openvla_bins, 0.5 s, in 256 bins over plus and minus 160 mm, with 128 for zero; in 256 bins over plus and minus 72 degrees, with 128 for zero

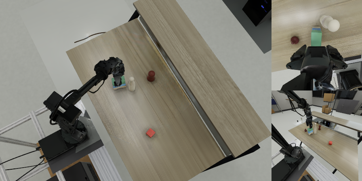R -85 -53 1045, -2 31 95, 27 92 -29, 49. Camera 1105, 1 -29 -96

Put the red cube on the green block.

175 211 119 129 120 103 255
